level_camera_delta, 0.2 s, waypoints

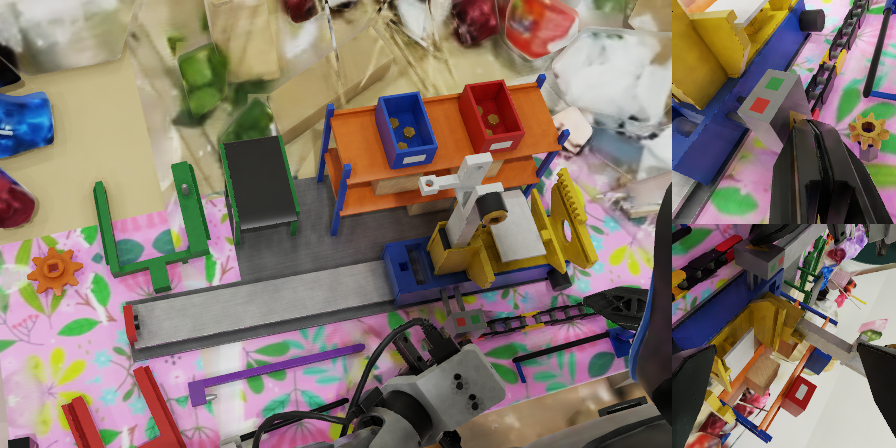R 287 596 233, -86 44 27, -50 -83 -24, 80. L 188 685 221, 62 37 69, 62 31 -72, 0. Camera 715, 9 89 45, 100 -10 0

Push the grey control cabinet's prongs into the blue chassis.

R500500500500500500501 L497499511500499500500
